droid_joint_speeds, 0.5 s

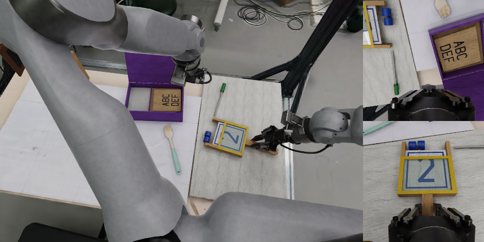R joints 40 51 -112 107 72 -12 -10, 393 -41 20, 8 51 -85, 99 -17 -1, 22. L joints 109 61 -53 -100 26 -27 18, 543 215 160, 30 -5 -95, 17 99 0, 0. Camera 6 173 872, 46 7 -88, 15 -99 0

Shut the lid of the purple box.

[0.00, 0.00, 0.00, 0.00, 0.00, 0.00, 0.00, 1.00, -0.05, -0.01, 0.08, 0.21, 0.13, -0.08, -0.22, 1.00]
